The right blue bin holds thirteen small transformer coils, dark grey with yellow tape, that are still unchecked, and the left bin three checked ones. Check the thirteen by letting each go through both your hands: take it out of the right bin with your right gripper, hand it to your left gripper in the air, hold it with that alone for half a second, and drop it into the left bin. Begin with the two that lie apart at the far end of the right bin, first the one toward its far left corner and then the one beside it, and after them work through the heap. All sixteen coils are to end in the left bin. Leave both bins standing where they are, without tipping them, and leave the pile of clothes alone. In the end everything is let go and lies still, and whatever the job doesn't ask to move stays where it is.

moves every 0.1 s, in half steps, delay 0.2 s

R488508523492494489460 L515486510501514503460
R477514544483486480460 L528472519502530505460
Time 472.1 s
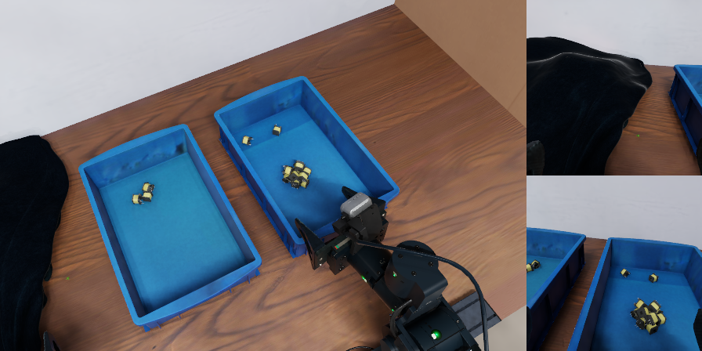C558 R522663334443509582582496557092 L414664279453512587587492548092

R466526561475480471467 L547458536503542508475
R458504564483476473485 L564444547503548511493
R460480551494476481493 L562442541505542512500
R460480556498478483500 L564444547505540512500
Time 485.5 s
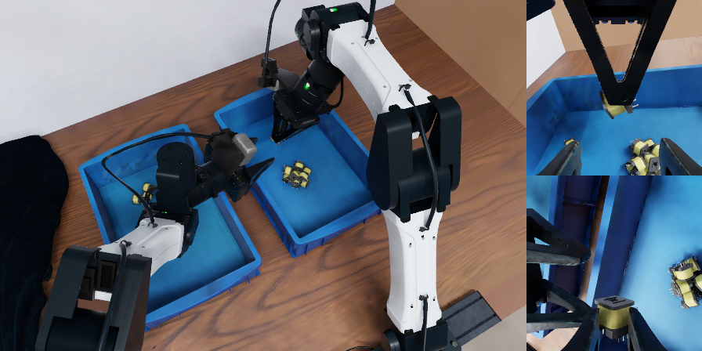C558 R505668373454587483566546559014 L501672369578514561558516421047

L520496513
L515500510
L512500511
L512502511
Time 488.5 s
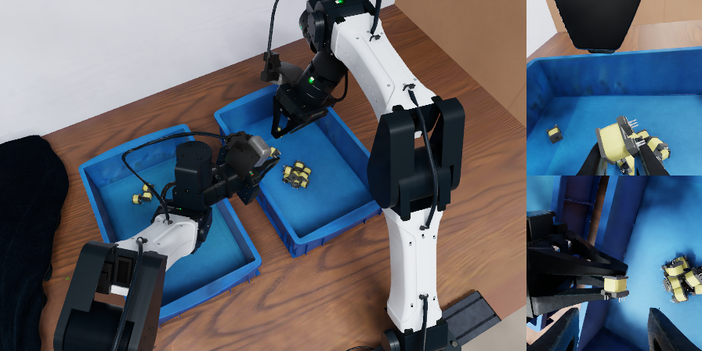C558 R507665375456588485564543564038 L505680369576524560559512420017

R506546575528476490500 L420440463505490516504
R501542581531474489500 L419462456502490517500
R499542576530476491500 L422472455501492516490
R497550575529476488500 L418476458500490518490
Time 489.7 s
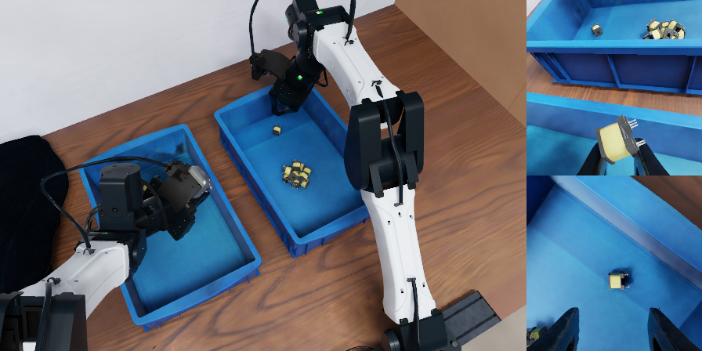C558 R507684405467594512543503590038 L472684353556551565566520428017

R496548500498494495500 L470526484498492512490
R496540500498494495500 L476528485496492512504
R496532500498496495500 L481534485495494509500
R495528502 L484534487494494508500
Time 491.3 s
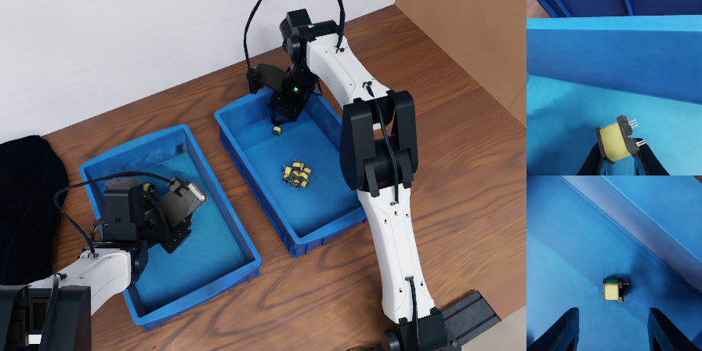C558 R507692405470595511539501592038 L465695351541561567568529432017

L503504495498502499504
L502500496
hold
hold
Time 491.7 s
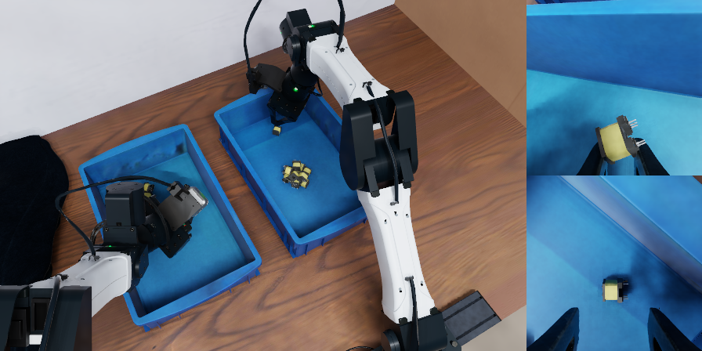C558 R507692405470595511539501592038 L465697350541562566568528432016

L504498497501502498490
hold
L501498498501500498504
L502496501
L502496501
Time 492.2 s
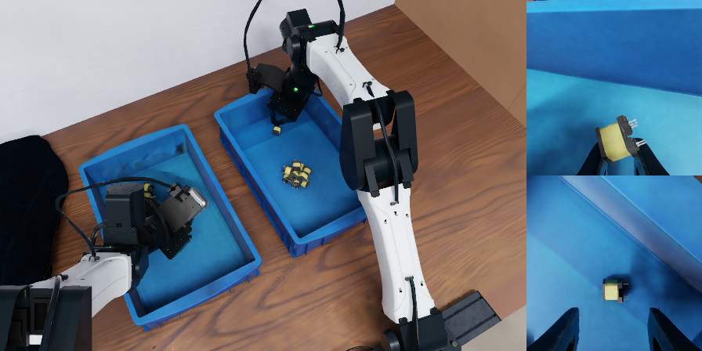C558 R507692405470595511539501592038 L465697350541563566568527432016

L500496500
L500496500
hold
L499496502
L499496502
L499496502
L499496502
L499496502
L499496502
L499496502
R499516502 L499496502500500500517
R499530502 L499496502500500500517
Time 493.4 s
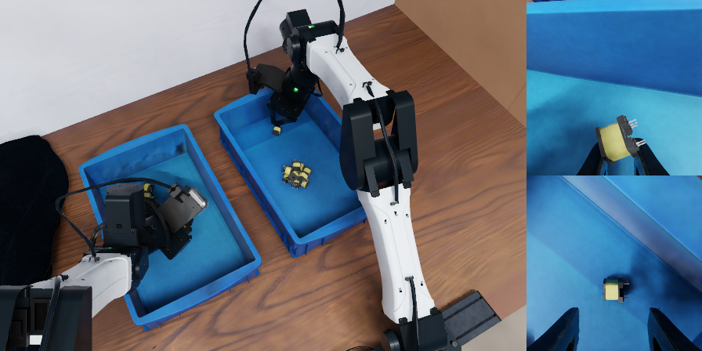C558 R507693405470595511539502592038 L465697349542562566568527432016

R501536498 L501496503500500500510
R501526498 L501496503
R501522498 L499496502
R500522500 L501496503
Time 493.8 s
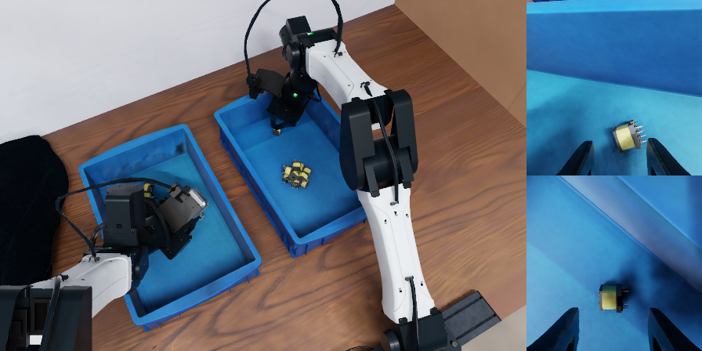C558 R507697406470595511539501592038 L465697349542562566568527432032

R502526496 L501496503
R501524498 L501494503
R501524498 L501494503
R501524498 L500494504
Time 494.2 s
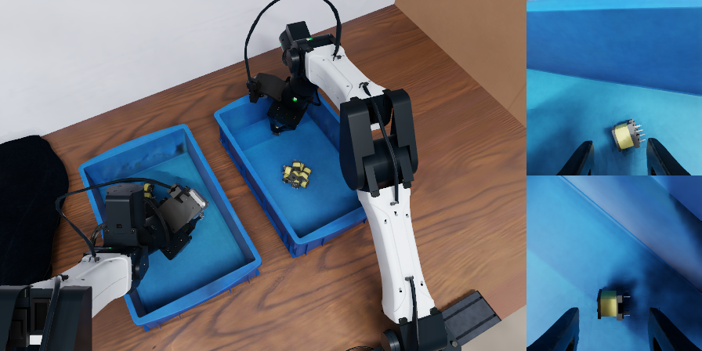C558 R507700406470595512539501592038 L465697349542563566568527432032

R502526496 L500494504
R502520496 L500494504
R501516498 L501496503
R501514498
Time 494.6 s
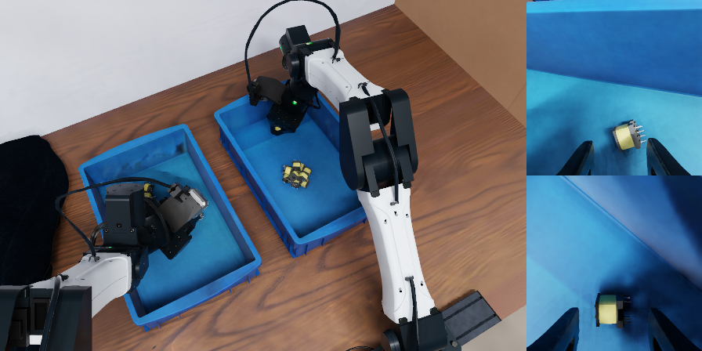C558 R507702406470595512539500592038 L465697350542562566568527432032

R501514498
R501514498
R501514498
R501514498
R501512498
R501512498
R500508500
hold
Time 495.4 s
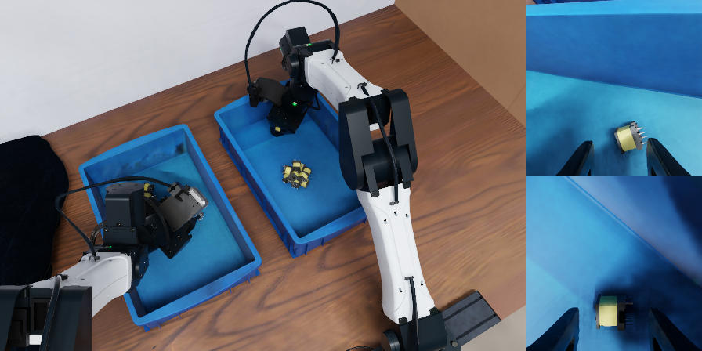C558 R507703406470595512539501592038 L465697350542562566568527432032

hold
hold
R501496503
R499496502
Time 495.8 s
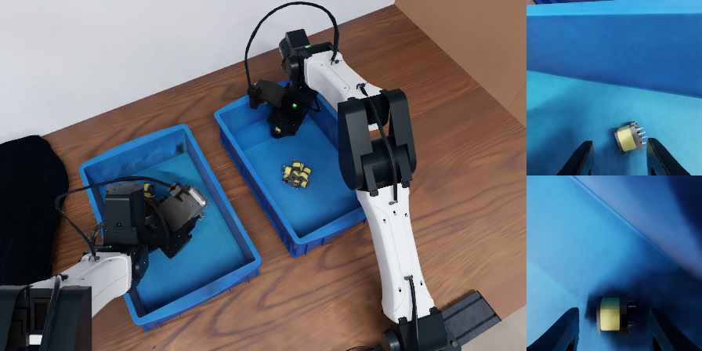C558 R507704405470595511539502592038 L465697350542562566568527432032

R499496502
R499496502
R499496502
R499496502
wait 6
R499496502502500501472 L500500500500500500514
R499496502502500501472 L498500499500500500514
R500498500502500501487 L498500499500500500507
R500498500502500501495
R501498498499500502495
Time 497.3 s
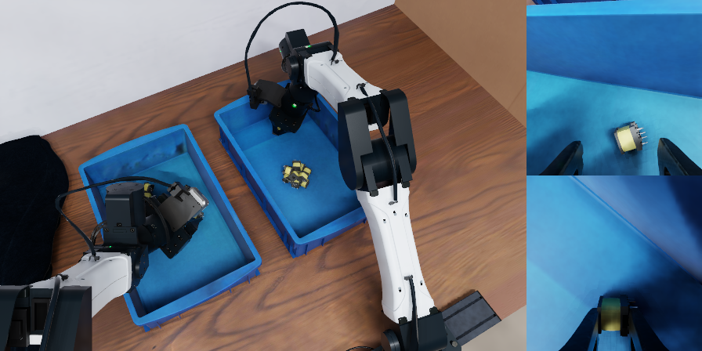C558 R507704405470595511539501592015 L465697350542562566568527432045

R502498496497500501495
R510476494489508503505
R518454491481514506500
R514426489479522510500 L504468502506504492500
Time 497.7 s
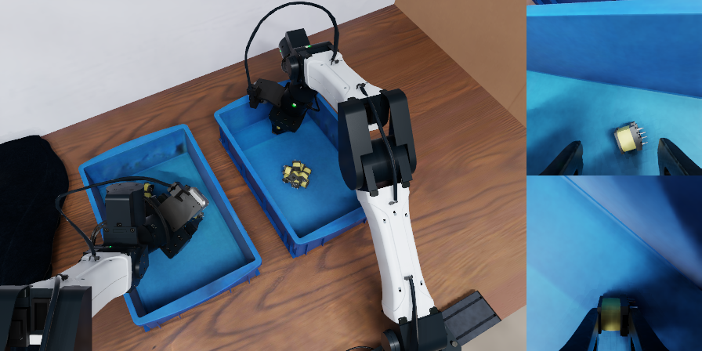C558 R507704405470595510539502592015 L465697350542562566568527432046

R514420482480528512500 L505436503511510483500
R502424456476528512500 L529408509516514474500
R490418436475528514500 L545398514516518470500
R483398428479528514500 L562404523515518467500
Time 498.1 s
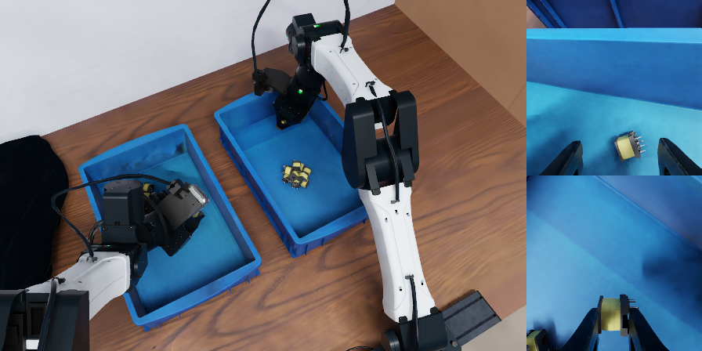C558 R509694400468595500546516587015 L467692350546558567567527430046

R483386417481528515500 L579412530516518465500
R483402419479528514500 L585434531512518468500
R480422422478524511500 L591458529507518470500
R481444432479520510500 L575488525501514476500
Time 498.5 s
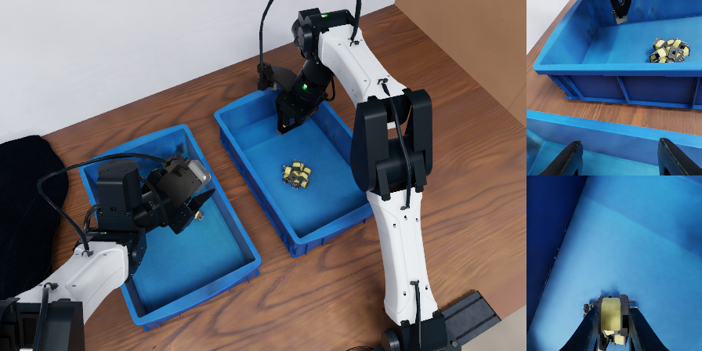C558 R509681389463593492556530577015 L475675355559542569565526429046

R482452434479520510500 L570520530496512478500
R484448435479520510500 L571538537496512478500
R485446438482518509500 L568540538495510479500
R486456457489514508500 L563546535494510481500
